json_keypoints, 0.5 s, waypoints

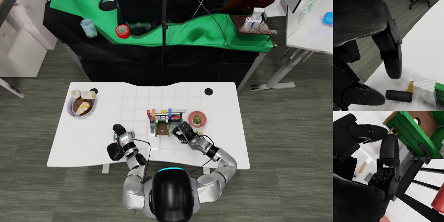R 301 -46 124, 4 91 -42, 93 -18 -31, 0, tips -7 85 123, 3 94 122, -44 50 62. L 260 282 34, 14 -6 -99, 13 -99 8, 26, tips -15 -70 126, -14 -105 125, -52 -47 58. Camera 1 3 1077, 42 -2 -91, -8 -100 -2
{"right": {"points": [295.9, -155.0, 174.1, 291.4, -44.1, 127.2, 310.1, -47.8, 121.0], "thumb": [-7.3, 85.0, 122.8], "index": [3.2, 94.0, 121.6], "middle": [-43.8, 50.5, 62.1]}, "left": {"points": [243.3, 289.3, 153.0, 262.5, 259.7, 36.0, 256.7, 305.0, 32.6], "thumb": [-14.7, -70.2, 125.7], "index": [-13.7, -105.5, 124.7], "middle": [-51.6, -47.5, 58.4]}}

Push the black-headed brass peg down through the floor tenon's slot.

{"right": {"points": [295.8, -154.8, 173.9, 291.4, -44.0, 127.1, 310.0, -47.6, 120.9], "thumb": [-7.3, 85.2, 122.7], "index": [3.2, 94.2, 121.7]}, "left": {"points": [244.1, 288.5, 129.6, 263.0, 259.3, 12.7, 257.4, 302.2, 9.1], "thumb": [-14.6, -71.0, 125.5], "index": [-13.6, -104.9, 124.6]}}
